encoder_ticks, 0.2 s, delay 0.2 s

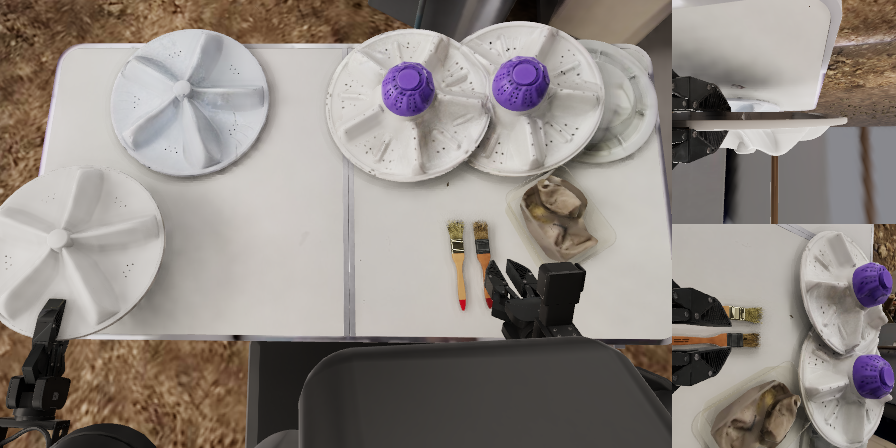R joints 53 -25 0 -151 -32 48 -25, 242 -215 111, 64 7 -77, 11 -99 0, 23. L joints 63 50 0 -83 138 5 -64, 152 511 94, 99 0 -14, 14 -2 99, 15. Camera 148 57 892, 20 1 -98, 4 -100 0
2651,1766,2053,328,1682,2592,1764,23,2763,2621,2050,1100,3613,2101,1321,15

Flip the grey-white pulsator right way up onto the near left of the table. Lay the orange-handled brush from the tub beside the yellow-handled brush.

2651,1766,2053,328,1681,2592,1763,24,2735,2621,2035,1129,3615,2125,1311,0
